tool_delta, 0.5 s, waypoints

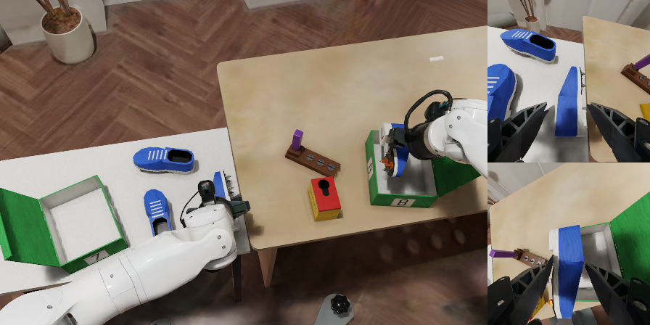R 369 910 548, -14 90 41, 96 23 -17, 53. L -61 979 425, 0 81 59, 96 -16 22, 68. Camera 1051, 0 88 48, 100 0 0

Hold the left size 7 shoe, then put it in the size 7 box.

R465438484525490508460 L497501481507530526501
